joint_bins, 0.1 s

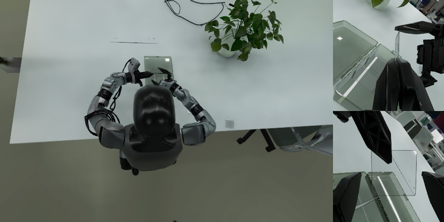R joints -31 -40 33 0 -4 -10 11, 335 -38 121, 67 72 -17, 62 -42 66, 67. L joints -50 37 -30 16 -61 31 -40, 336 -8 127, 29 -94 -18, -79 -34 50, 0. Camera -70 53 926, 25 -16 -95, -4 -99 16

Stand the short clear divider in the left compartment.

139 117 123 122 132 121 128 213 127 128 127 128 128 128 128 0
